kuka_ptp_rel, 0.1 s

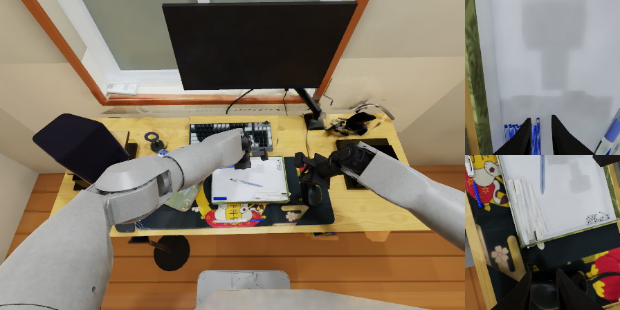R joints -20 -53 53 100 -7 -35 45, 462 -188 180, 10 41 -91, 97 -24 0, 22. L joints 48 14 -89 -48 6 34 44, 581 16 22, 1 -9 -100, -100 -7 -1, 18. Torso joints -103. Base. Head 0 62. Camera 160 58 925, 47 0 -89, 0 -100 0

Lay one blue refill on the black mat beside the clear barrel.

R: GRIP(22.3)
L: PTP_REL {A1 0.00, A2 -0.09, A3 0.00, A4 0.02, A5 0.00, A6 -0.01, A7 0.00}
L: GRIP(17.6)
